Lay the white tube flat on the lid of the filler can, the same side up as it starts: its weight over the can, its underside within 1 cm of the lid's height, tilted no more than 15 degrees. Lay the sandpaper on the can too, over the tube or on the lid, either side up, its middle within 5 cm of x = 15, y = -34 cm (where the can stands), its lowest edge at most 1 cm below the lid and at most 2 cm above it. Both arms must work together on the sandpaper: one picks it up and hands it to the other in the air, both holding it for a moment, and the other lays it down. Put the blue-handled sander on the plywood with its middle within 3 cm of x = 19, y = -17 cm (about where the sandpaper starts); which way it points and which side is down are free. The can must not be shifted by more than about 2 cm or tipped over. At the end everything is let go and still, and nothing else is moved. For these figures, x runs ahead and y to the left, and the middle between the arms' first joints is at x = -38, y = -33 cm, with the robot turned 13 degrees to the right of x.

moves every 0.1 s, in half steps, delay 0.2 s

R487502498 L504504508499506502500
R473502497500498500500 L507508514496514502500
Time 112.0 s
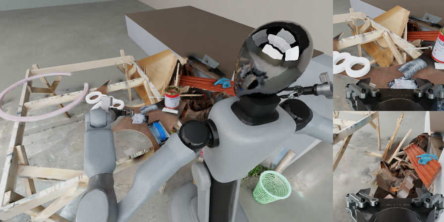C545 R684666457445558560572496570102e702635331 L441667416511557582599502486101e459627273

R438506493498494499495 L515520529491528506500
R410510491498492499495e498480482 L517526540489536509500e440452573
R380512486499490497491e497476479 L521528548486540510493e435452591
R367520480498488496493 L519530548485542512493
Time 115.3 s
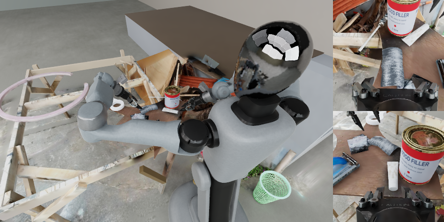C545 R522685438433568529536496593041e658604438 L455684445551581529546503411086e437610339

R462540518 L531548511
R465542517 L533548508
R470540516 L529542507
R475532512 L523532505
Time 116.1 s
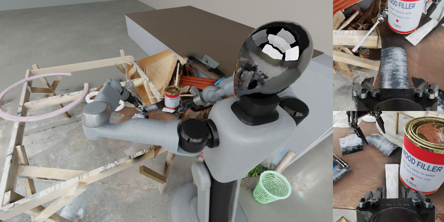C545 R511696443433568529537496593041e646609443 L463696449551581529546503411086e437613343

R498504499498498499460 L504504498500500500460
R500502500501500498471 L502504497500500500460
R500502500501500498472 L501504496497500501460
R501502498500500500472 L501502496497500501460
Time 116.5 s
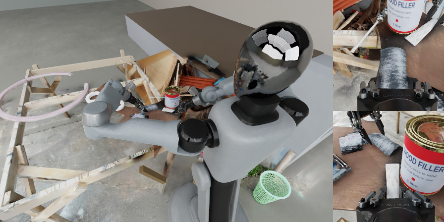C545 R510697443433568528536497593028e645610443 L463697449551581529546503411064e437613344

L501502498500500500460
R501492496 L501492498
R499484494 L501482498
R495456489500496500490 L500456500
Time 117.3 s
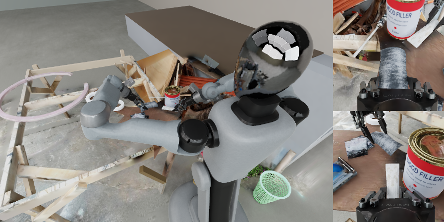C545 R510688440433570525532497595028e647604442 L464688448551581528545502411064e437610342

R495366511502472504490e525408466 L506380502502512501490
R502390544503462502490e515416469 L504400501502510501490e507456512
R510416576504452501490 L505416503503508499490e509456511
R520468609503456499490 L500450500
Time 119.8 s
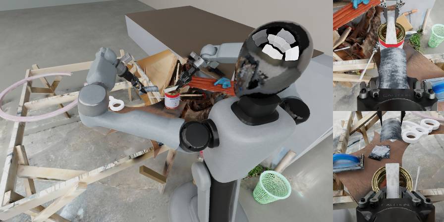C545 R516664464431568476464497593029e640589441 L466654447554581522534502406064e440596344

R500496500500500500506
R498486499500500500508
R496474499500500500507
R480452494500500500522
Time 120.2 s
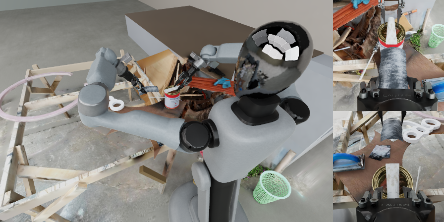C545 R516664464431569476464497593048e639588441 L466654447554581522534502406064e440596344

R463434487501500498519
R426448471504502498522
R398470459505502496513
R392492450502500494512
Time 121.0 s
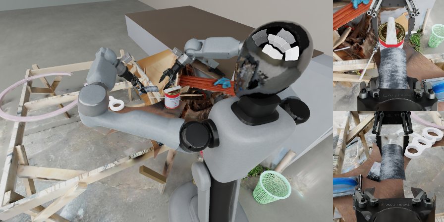C545 R489654453434572478465496594084e619582440 L466654447554581522534502406064e440596344

R451506484
R468502491
R480500494
R491498499500502500460
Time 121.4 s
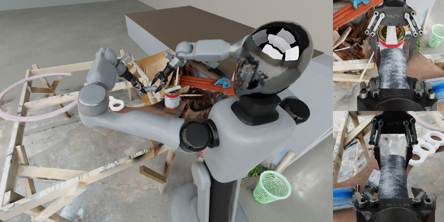C545 R477656448434572479465496594085e609584440 L466654447554581522534502406064e440596344

R496498499500502500460
R498498499500500500460
R498498499500500500460
R498498499500500500460
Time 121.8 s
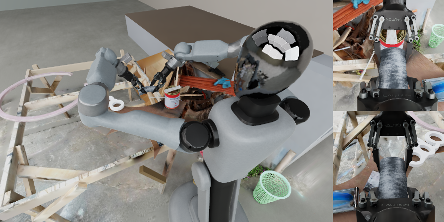C545 R475656448434572479466496594065e607585440 L466654447554581522534503406064e440596344

R498498499500500500460
hold
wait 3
L500500500500500500521
L500498500500500500521
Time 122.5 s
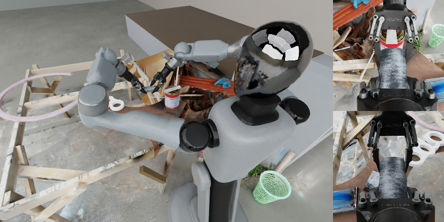C545 R475656448434573479466496594065e607585440 L466654447554581522534502406064e440596344

L500498500500500500518
L498498499500500500506
R507500504 L493488496e506478499
R513500506 L487476494e507472497
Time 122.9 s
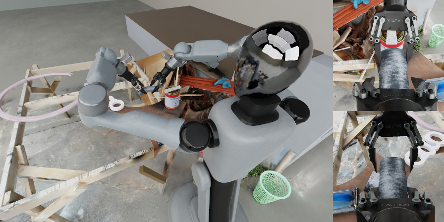C545 R475656448434573479466496594065e607585440 L466654447554581522534502406083e440595344

R530500513499500497490 L480466480502510508500
R544502517502500494490 L480458461502522511500
R559502527503500492490 L505484448508538517494
R571502527503498492490 L525526433508550524494
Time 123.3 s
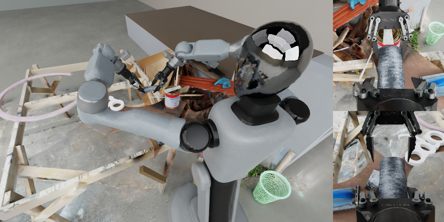C545 R478656449435573479465496594065e609584440 L464648444554582519528504404083e441591343

R588506537504498491490 L544546422507558526492
R599510539504498491490 L546540423507558526495
R599512539504500491490 L548540424508558524492e505482467
R596516537502500489490 L548540424508560524494e506480466
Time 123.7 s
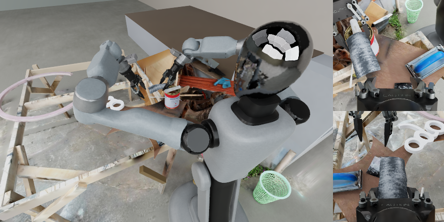C545 R494656455440577480464496593065e618581439 L468651432543590508491513401076e442585338

R578514527503500492490 L547542421507560526492
R563514525503500492490 L549540422507558526495
R542510513 L549540422510560525492
R525506509 L549540425510560525494e507484464
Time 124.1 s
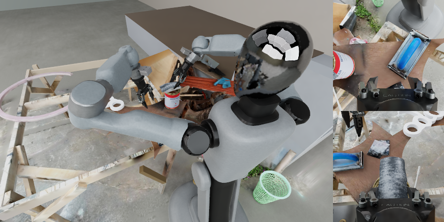C545 R511659462444581481463496593065e628578438 L476658418526597499449513415068e443583331

R513504506 L548534431507554522493e513474470
R508504503e498490496 L540534433505548522500
R504504501e496488495 L528526454503534514500
R504504501 L521516468502522508500
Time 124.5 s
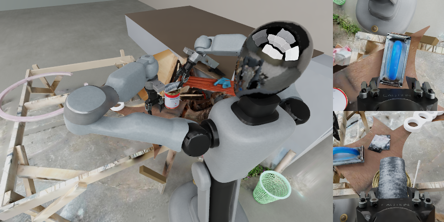C545 R515659464445582481463497593065e630578438 L485665405507600499418505443059e443581325

L508506488502510504500e511476491
L505502496e512474493
L497502498
hold
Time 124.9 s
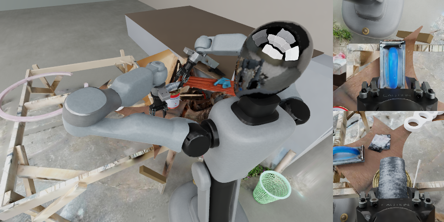C545 R516660464446582481463497593065e630577437 L489667400502600500411502455058e444580323

hold
hold
hold
hold
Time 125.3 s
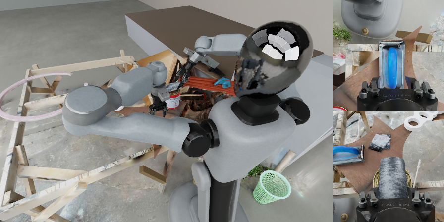C545 R516660464446582481463497593065e630577437 L488667400502600500411501455058e445579323

R499502502 L500512500
R500504500 L500522500
R500506500 L501544496e505488511
R500510500 L502560497e505486518
R500512500 L500558493
R500512500 L502554494
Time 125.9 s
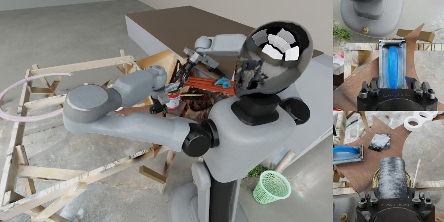C545 R516660464446582482463496593065e630577437 L488674400502600501411502455058e445579324

R501508498 L502542497498498499500
R501508498 L502534497
R500506500 L500522500
R500504500 L501514498
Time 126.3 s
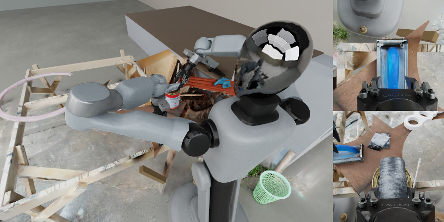C545 R516662464446582482463497593065e629577438 L488684400502600500411501455058e444579328

R500502500500500500520 L500506500500498500460
R500502500500500500520 L498502499500498500460
R500502500500500500517 L501502498500500500460
R500502500500500500506 L501502498500500500472e503492502
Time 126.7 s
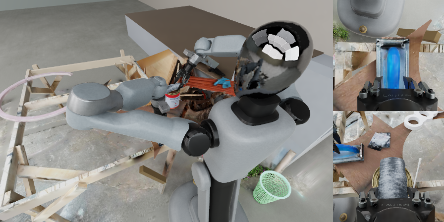C545 R516662464446582482463497593072e629578438 L488686400502600500411502454038e444580329

L500500500500500500473
L501502498500500500473
hold
R504490501 L500492500
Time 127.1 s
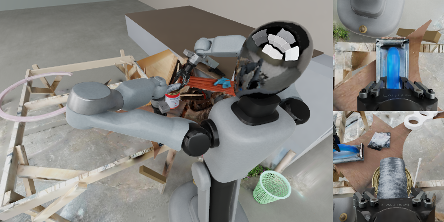C545 R516663464446582482463497593083e630578438 L488686400502600500411501454029e444579329

R509480504 L499484502
R524454511 L496464514500498500490
R537434517501504503500 L490450527500496500490
R553422528499512509500 L475452563503490502490
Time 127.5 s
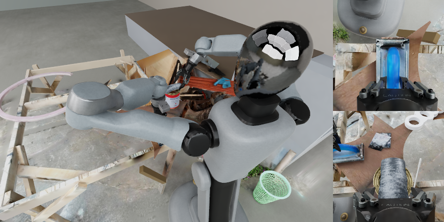C545 R517660464446582481462497593083e631577437 L489684399502600499411501454029e445578329

R566422527495516516500 L469462587503486502490
R553444521496514514500 L461476611502482501490
R533464512497508508500 L456486622502478501490
R512482500 L453494627502478501490
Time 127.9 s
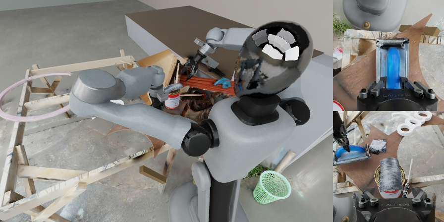C545 R528646469439578484471496596083e643573433 L485677411502600499415501447029e448572336

R503490499 L453498630504478501490
R501496498 L455504623504480501490
Re497486493 L457506616503480502490
Re496486492 L465504597502484501490e516526570
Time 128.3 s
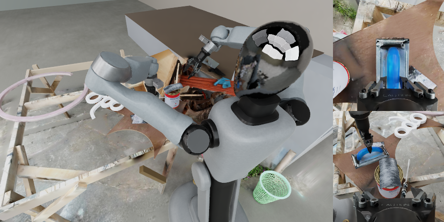C545 R531643470437576485473497596083e647573432 L476678434502600499424501435029e454569355

L471502581502488501490e510530554
L481498557503490499490
L489496538504494501490
L493494522
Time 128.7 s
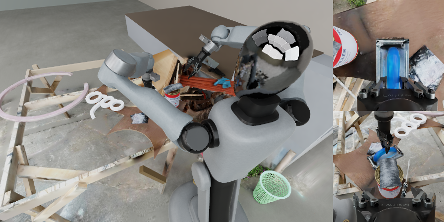C545 R531643470437576485473497596083e647572431 L470680451502600499431500428029e457573369

L500494512
L502494508
L502492508
L502492508
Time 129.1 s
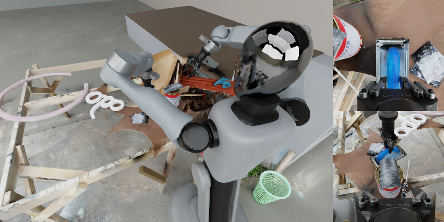C545 R531643470437576485473497596083e647572431 L469681453502600499432501426029e458574371

L500492507
L499494504
L499496504
hold
hold
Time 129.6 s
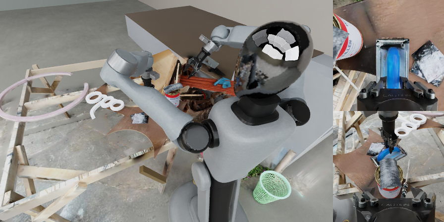C545 R531643470437576485473497596083e647572431 L469680454502600500432501426029e458574371

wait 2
L500510500
L500522500
L499530497
L501532496
